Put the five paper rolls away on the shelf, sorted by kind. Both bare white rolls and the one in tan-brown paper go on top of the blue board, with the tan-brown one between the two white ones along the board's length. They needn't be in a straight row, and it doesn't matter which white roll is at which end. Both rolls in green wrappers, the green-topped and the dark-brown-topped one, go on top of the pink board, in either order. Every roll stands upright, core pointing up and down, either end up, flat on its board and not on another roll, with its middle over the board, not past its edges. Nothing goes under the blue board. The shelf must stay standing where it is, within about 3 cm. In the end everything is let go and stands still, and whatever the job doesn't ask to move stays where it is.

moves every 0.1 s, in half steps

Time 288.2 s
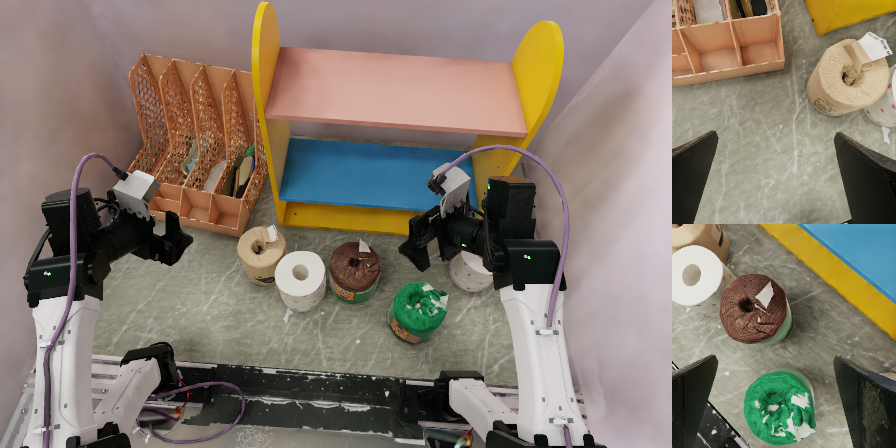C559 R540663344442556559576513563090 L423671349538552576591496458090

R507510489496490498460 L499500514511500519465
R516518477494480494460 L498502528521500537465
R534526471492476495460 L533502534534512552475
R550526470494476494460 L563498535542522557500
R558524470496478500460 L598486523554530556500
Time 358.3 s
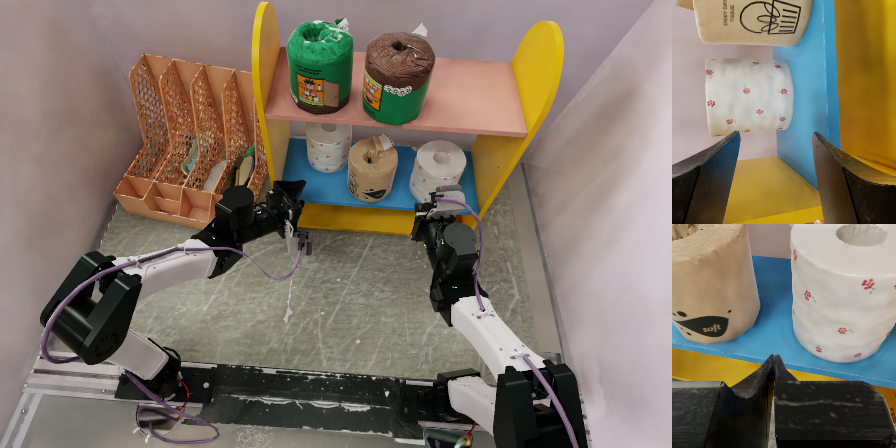C559 R549682375484506599599504515000 L485686380581522554491596474055

R532534415486500497500 L415482432
R532530417488500499500 L413480434
R533516431494502498500 L424472448506496496500
R530506446498504500500 L435466463510492495500
R520518466494504500500 L461474483508494495500
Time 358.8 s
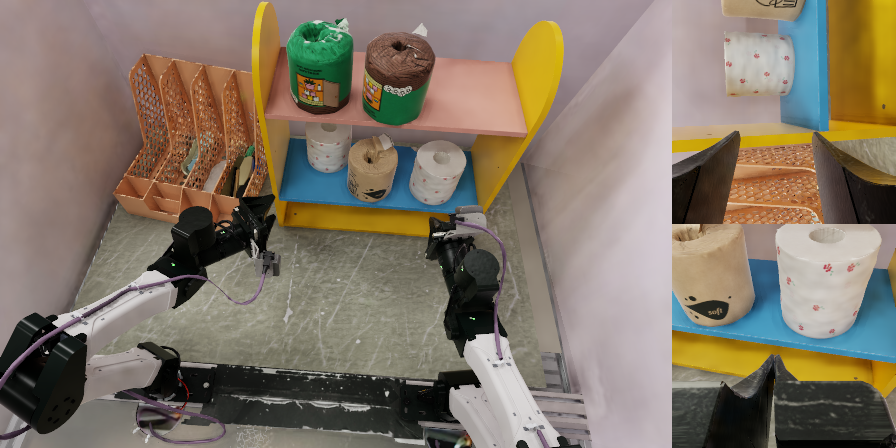C559 R555676363486500599599504514000 L471681368581518556494597477055

R510534479490502499500 L478490496504494498500
R507546489486502499500 L488500507
R507548491486502499500 L491502509
R507542491488502499500 L491498511
R507540491488502499500 L491498511
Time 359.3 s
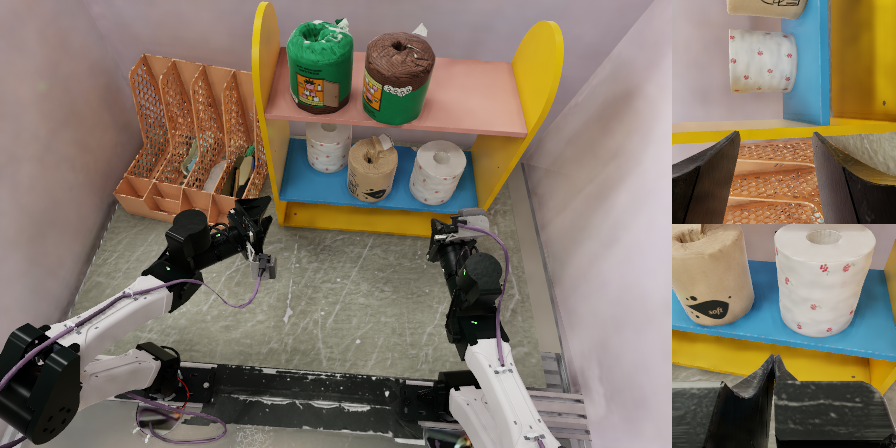C559 R555676362486500599599504514000 L470681367581518556494597478055

R507540491488502499500 L491498511
R508540493488502499500 L491496511
R508538493488502499500 L491496511
R508538493490502499500 L491496511
R508536493490502499500 L491496511
R508536493490502499500 L491496511
R508536493490502499500 L493496509
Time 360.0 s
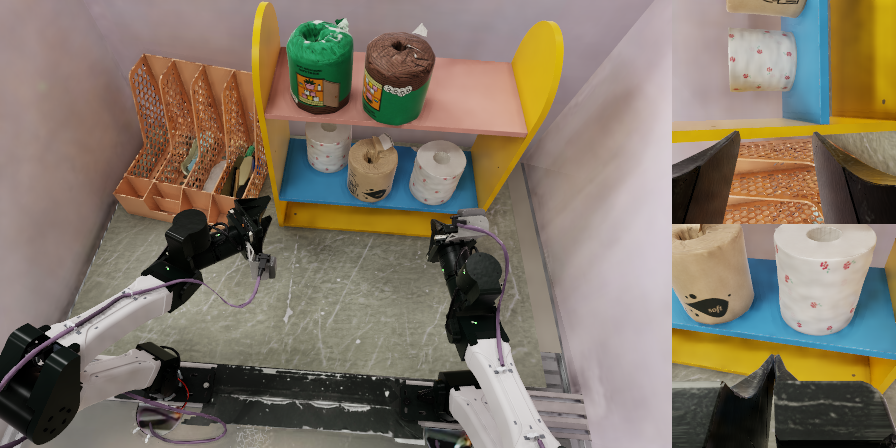C559 R555677362486501599599505514000 L469681367580518557494597477055

R508536493490502499500 L495496508
R508536493490502499500 L495496508
R506532494490502499500 L495496508
R504520494494500498500 L495496508
R502508496 L495496508
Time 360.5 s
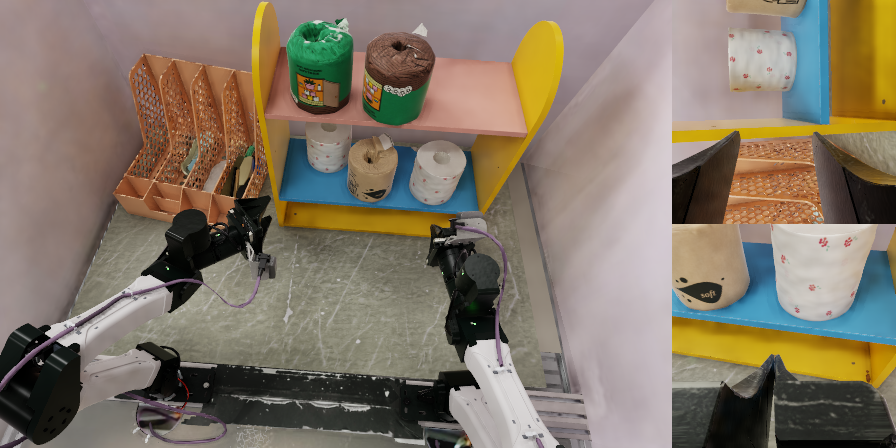C559 R556681362486506599599505513000 L469681367580518557494597477055

L495496508
L495496508
L494494506
L496494504
L498494504
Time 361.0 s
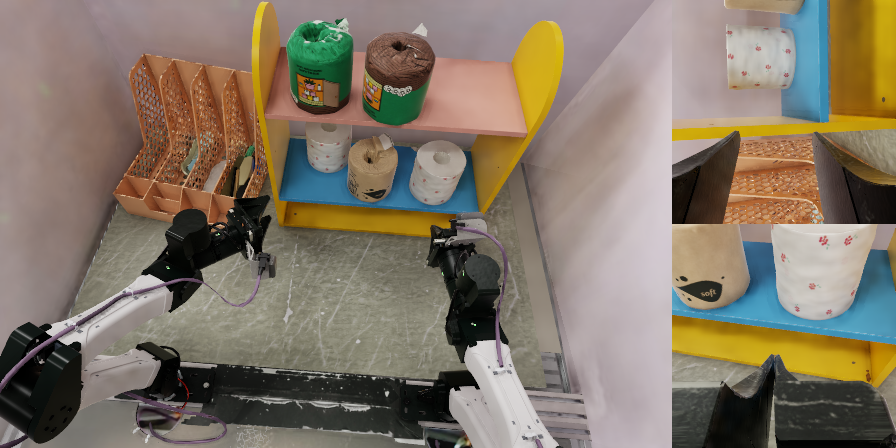C559 R556681361486505599599505514000 L469681368580518557494597477055

L498492504
L498494502
L498494502
L498494502
R500500500500500500540 L498494502502498500535
R500500500500500500540 L498494502502498500535
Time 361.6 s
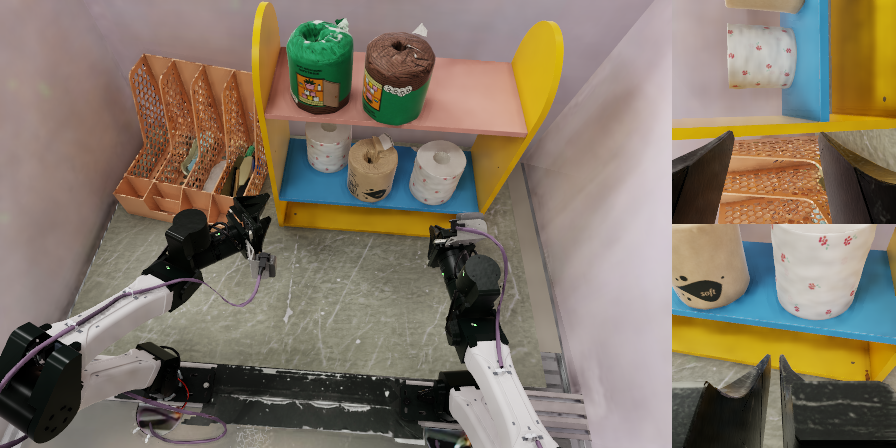C559 R556681361486505599599504514022 L469681368580518558494597477076

R500500500500500500540 L498494502502500500525
R500500500500500500540 L500494502
R500500500500500502540 L500494502
R500500500500500502535 L502494500
R500500500500500500513 L502494500
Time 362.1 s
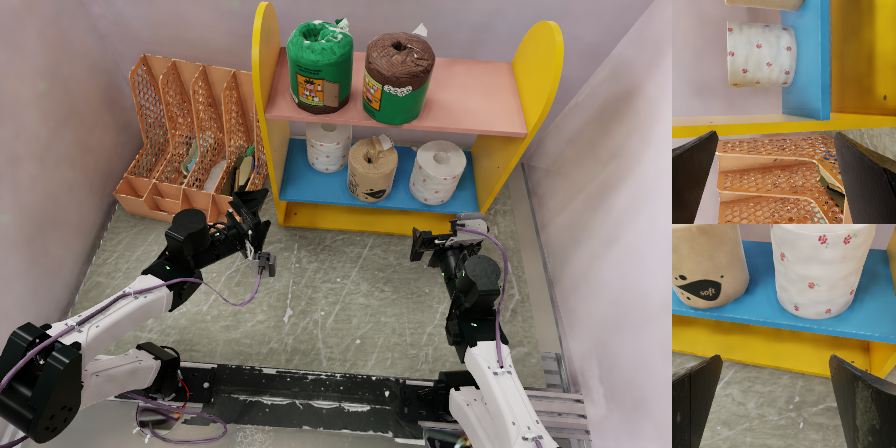C559 R556682361486506599599504513086 L468681368579518558494597477089

R500498500500500500507 L502494500
L502494500
L502494500
L502494500
R498496502 L502494500
R498496502 L502494500
R498496502 L502494500
R498496502 L502494500
R498496502 L502494500
R500496502 L502494500
R500496502 L502494500
R500496502 L502494500
R500496502 L502494500
R498496502 L502494500
R498496502 L502496500
R500496502 L502494500
R500496502 L502494500
R498496502 L502494500
R498496502 L502494500
R500496502 L502496500
L502496500
R498496502 L502496500
L500496500
R500496502 L500496502
L500496500
L500496502
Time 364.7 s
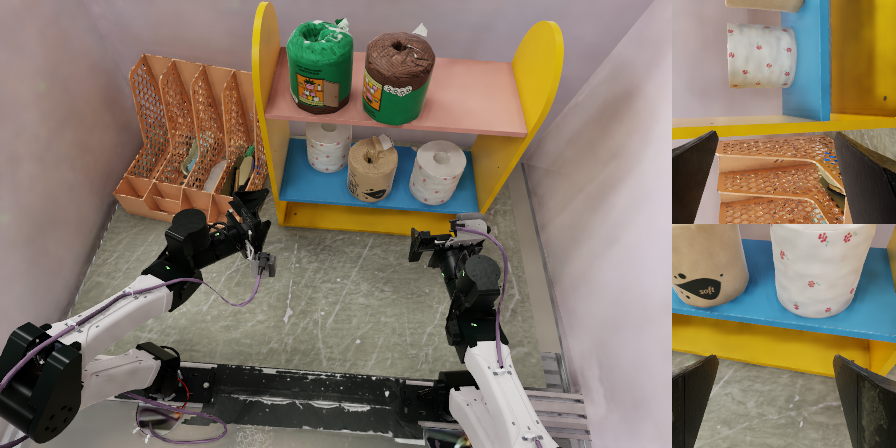C559 R556682361486506599599504513089 L469681368580518558494597478089

R498496502 L500496502
R498496502 L500496502
R498496502 L500496502
R500496502 L500496502
R500496502 L500496502
R500496502 L500496502
R500496502 L500496502
R500496502 L500496502
R500496500
R500496500
R500494500
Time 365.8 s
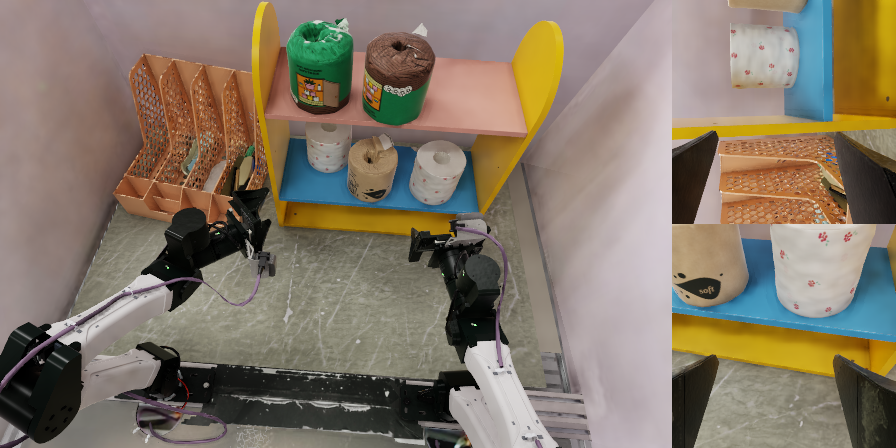C559 R556682361486506599599504513089 L469681368580518558494597478089

R500496500
R500496500
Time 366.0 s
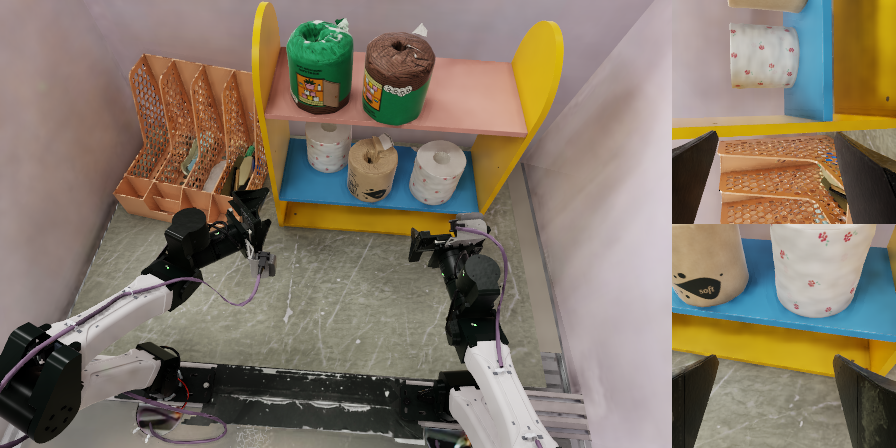C559 R556682361486506599599504513089 L469681368580518558494597478089

done
